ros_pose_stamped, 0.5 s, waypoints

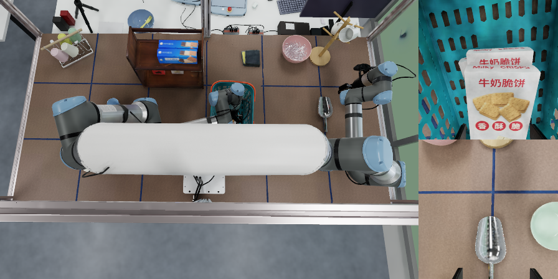R 445 -833 237, 2 13 -99, 0 -99 -13, 87. L 296 -154 76, -38 8 -92, -20 -98 0, 87. Camera -152 -17 1611, 22 -1 -98, 0 -100 1
right_pose: {position: {x: 0.4446, y: -0.8329, z: 0.2373}, orientation: {x: -0.998, y: -0.002, z: -0.012, w: 0.064}}
right_gripper: {position: 0.0874}
left_pose: {position: {x: 0.2959, y: -0.1538, z: 0.0761}, orientation: {x: -0.976, y: 0.097, z: 0.195, w: 0.021}}
left_gripper: {position: 0.0874}

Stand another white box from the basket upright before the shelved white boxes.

left_pose: {position: {x: 0.2947, y: -0.1548, z: 0.0698}, orientation: {x: -0.977, y: 0.096, z: 0.191, w: 0.020}}
left_gripper: {position: 0.0748}
